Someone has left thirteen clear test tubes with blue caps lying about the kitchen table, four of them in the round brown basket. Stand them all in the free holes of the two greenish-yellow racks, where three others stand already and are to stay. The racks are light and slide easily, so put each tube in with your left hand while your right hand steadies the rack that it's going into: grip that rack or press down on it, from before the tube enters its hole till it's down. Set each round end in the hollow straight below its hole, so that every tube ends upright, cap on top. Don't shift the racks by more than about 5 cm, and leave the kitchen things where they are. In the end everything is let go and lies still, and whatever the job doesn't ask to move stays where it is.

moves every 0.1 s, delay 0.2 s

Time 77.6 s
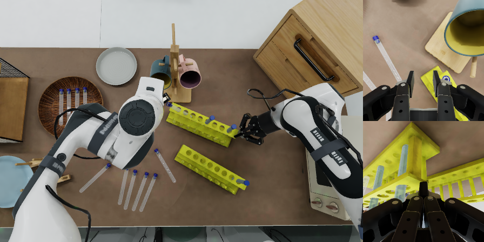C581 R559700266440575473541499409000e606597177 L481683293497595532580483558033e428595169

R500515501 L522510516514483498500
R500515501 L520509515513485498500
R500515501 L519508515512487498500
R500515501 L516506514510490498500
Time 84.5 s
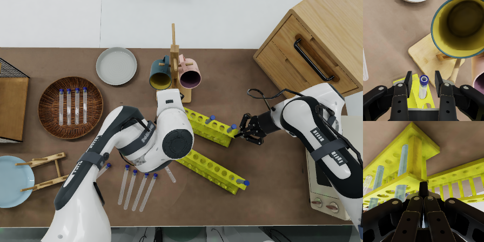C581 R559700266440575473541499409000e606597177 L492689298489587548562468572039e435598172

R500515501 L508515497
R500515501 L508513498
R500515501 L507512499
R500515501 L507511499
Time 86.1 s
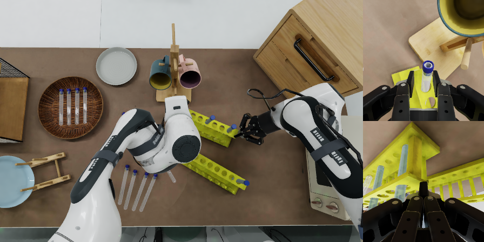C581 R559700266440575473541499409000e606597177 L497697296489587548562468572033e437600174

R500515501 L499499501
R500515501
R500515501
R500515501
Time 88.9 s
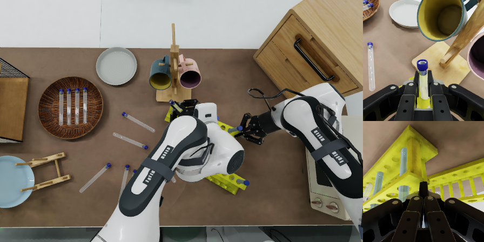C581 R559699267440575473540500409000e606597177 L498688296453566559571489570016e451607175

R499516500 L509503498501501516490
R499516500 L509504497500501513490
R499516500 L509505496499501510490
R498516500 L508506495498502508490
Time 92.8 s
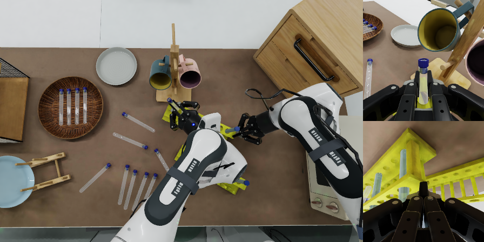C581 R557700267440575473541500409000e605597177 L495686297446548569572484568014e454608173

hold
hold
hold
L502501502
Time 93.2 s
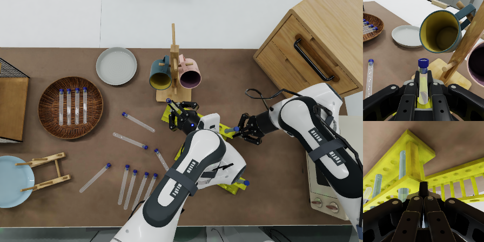C581 R557700267440575473541500409000e605597177 L495686297446548569572484568014e454607172

L502501502
R502497500 L502501502
R505494499 L502501502
R508490499 L502502502
R512487498 L502503502
R515484498 L503506502499500498490
R516481496 L504509502499500497490
R515482494 L504513503498500496490
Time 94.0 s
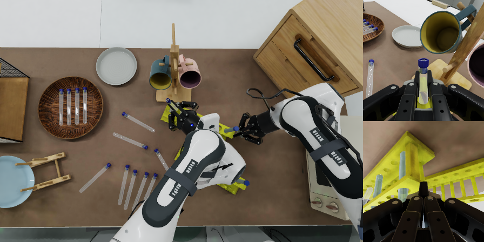C581 R559699267439575474540501408000e606596177 L495686297446548569571483568014e454607172

R513484493 L504516502498500495490
R510488493 L504520501497500494490
R507492493 L504521500497500493490
R506494493498497499500 L503519498497499494490
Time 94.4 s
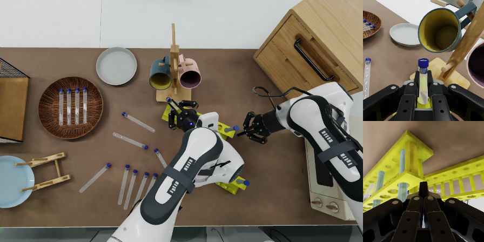C581 R561695268439575475539501408000e607596175 L495688299448550569572481567014e453607173

R506494493498497499500 L503518497497499494490
R505494495 L503517497497499495490
R504495498 L503516496497499495490
R502496501 L503516496497499495490
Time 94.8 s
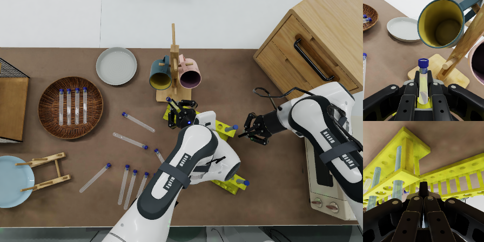C581 R562695266440575473541500409000e607595175 L495691299451553569571479567014e452607174

R501498502 L502516496497499495490
L502516497497499496490
R499501501 L501515497497499496490
R499502501 L502513496497498497490
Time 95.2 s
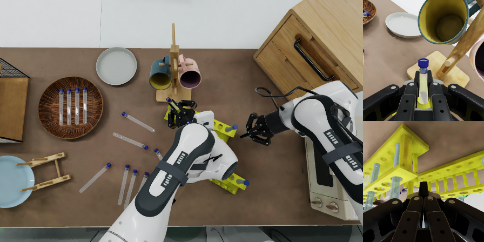C581 R563693266440575472542500409000e607595174 L495693300453555569571477567014e452607175

R499502501 L502511496497498497490
R499502501 L503510495498499498490
R499502501 L503509496498499498490
R499502501 L503509496
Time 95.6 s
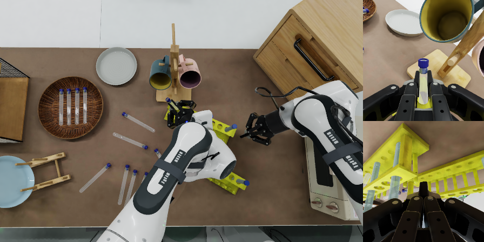C581 R563693266440575472542500409000e607595174 L495694300453556568570477567014e452607175

R499502501 L502508497
R499501501 L501505498
L501504499
L501504499
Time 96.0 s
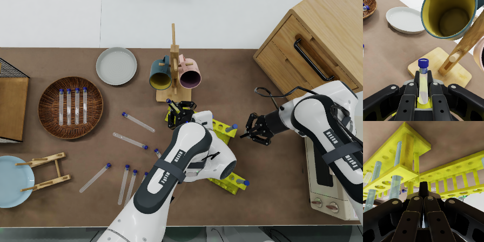C581 R563694266440575472542499409000e607595175 L495695299453557568570477568014e452608175

L501504499
L501504499
L501504499
L501504499
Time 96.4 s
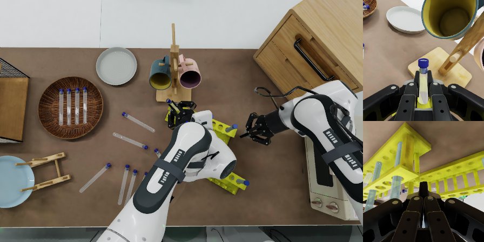C581 R563694266440575472541499409000e607595175 L495695299453558567569477568014e452608175

L501504499
L501504499
L501504499
L501504499
R501499506500498501500 L501503500500500500514
R503498512500496501500 L501502500500500500513
R502497524500492501500 L500501500497501498513
R502497533500489500500 L498497501494502496500
R495498538500487500500 L495489504491503493500
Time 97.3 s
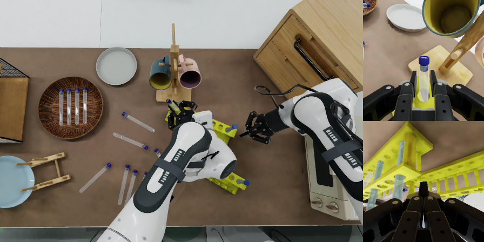C581 R562693268441575471543499410000e607597178 L497698298454560566569477569028e451608175

R489499541500486501500 L494488505488505490500
R479501538500486501500 L495488505486506489500
R474502535501485501500 L496488505485506489500
R469503528501485501500 L495489504485506490500
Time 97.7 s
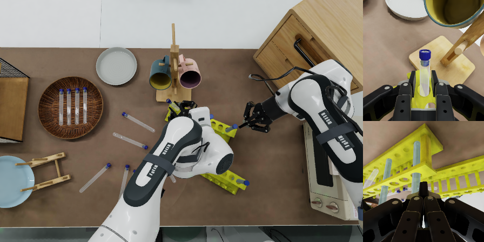C581 R560691277444575464553499415000e605605188 L497699298462571559568477570028e448607177

R466504522501485501500 L496489503485506490500
R467505513500486500500 L496489503487506492500
R470505507500486500500 L497490503489506493500
R481504504500490500500 L497490503493505497500
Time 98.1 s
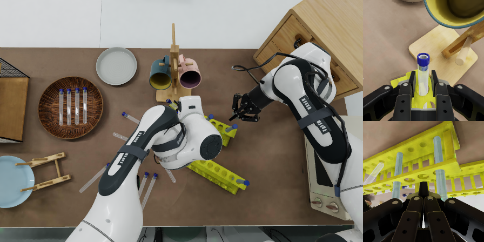C581 R550692283449574457564500423000e602615197 L497700299475585547567480572028e443606179

R485503500501491500500 L497489502496505499500
R489503496501491501500 L497489502498504501500
R491501495501492501500 L497489502499504501500
R492502493501490501500 L496488503500503502500
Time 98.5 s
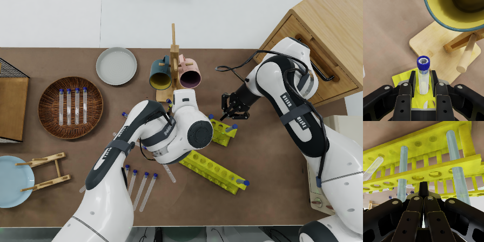C581 R543694282454574452571499429000e599621201 L497700298481589541567481572028e441606180

R494502493501490501500 L495488503501503502500
R495503493501489502500 L495488504501503503500
R497502496502492502500 L495488504501503503500
R498502496502491502500 L494489504501502503500
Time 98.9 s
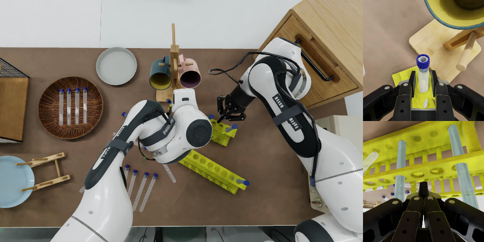C581 R541694279458574448576498435000e597622202 L498700298482590540568482571028e441606180

R498502494502490502500 L494491502
R498501494501490502500 L494493500
R498501495501491502500 L494495499
R499502496501492502500 L495497498
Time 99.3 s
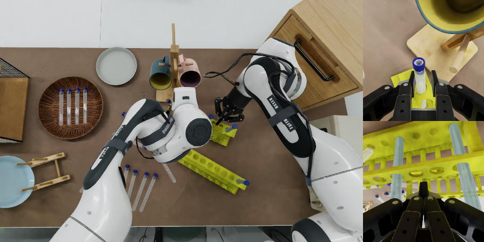C581 R540695278461574446580498440000e596624203 L497698299482589541569482570028e440606180

R500501498502493502500 L495499499
R500501499502495502500 L497500499
R501500500501496502500 L498501499
R501499500501496502500
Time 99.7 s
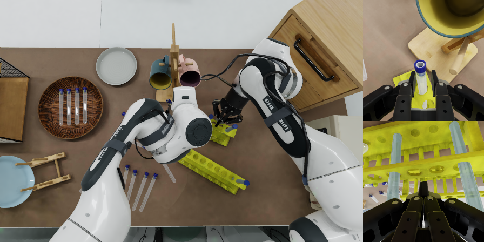C581 R539695277463574444582498443000e595625203 L496697299481589541569483570028e440605180

R501499501501496502500
R501500501501497502500
R501500501501497502500
hold
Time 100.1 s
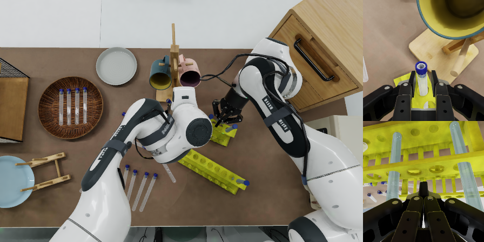C581 R539695277463574444583499444000e595625203 L496697299480589541570483570028e440605180

hold
hold
hold
hold
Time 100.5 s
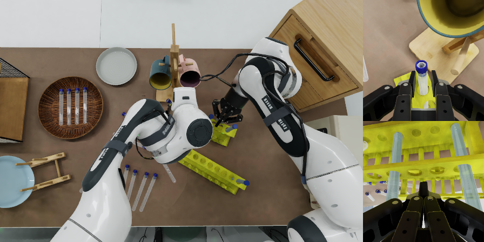C581 R539695277464574443584500446000e595626204 L496697299480589541570483570028e441605180

R501504499
R502508499
R502511499
R501514499
R500511499
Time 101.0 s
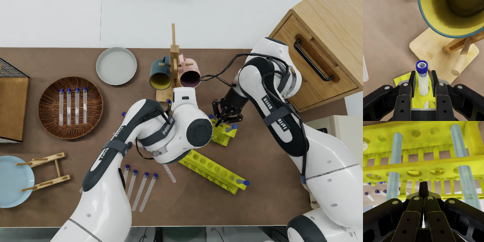C581 R540696277464574443584500447000e595626204 L496697299480589541569483570028e441605180

R500510500
R499508500
R499509501
R499510501
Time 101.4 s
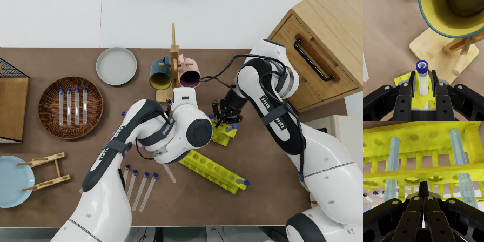C581 R540699276464573442585499447000e595627205 L496697299480589541569483570028e440605180

R499512501
R500514501
R500514501501502499500
R499514501
